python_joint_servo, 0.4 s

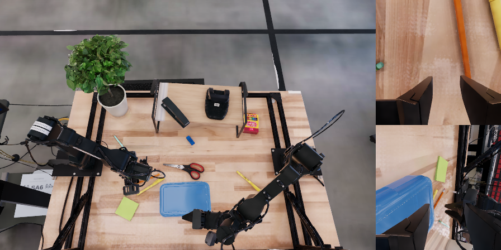R joints 41 115 72 7 40 -67, -244 4 137, 10 88 -46, 0 46 89, 32. L joints -16 87 45 -48 -1 -27, -67 243 42, 1 1 -100, -99 -17 -1, 25. Camera -291 14 1051, 42 -1 -91, -1 -100 1
right.servo_j([0.716, 2.012, 1.249, 0.121, 0.698, -1.170])
right.gripper.move(0.032)
left.servo_j([-0.283, 1.518, 0.784, -0.838, -0.011, -0.472])
left.gripper.move(0.025)

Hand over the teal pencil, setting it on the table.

left.servo_j([-0.212, 1.460, 0.735, -0.847, -0.012, -0.278])
